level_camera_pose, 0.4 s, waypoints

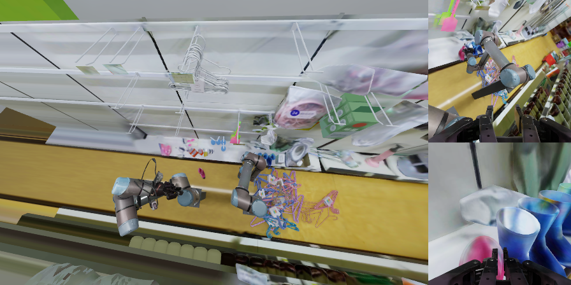R 399 1631 427, 49 57 66, 76 8 -64, 10. L -253 767 1, 70 71 -8, 55 -61 -58, 36. Camera 1898, -6 92 38, 100 6 0
R600908357549557566576508436010 L437692250570571492555439442036

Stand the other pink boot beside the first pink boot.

R594898350549557566577508436000 L437692250570571492555439442037
